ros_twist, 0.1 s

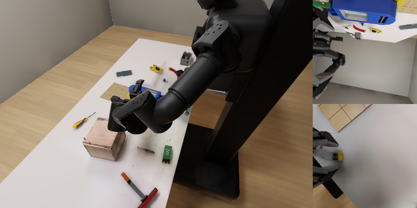R 106 -129 31, -1 0 -100, -68 -73 1, 48. L 338 99 252, -3 -100 0, 13 0 99, 92. Camera 57 743 851, 21 -65 -73, -95 -31 0

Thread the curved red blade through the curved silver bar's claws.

right_twist: {linear: {x: 0.003, y: 0.000, z: -0.060}, angular: {x: 0.00, y: 0.00, z: 0.00}}
right_gripper: {position: 0.048}
left_twist: {linear: {x: 0.000, y: 0.000, z: 0.000}, angular: {x: 0.00, y: 0.00, z: 0.00}}
left_gripper: {position: 0.091}
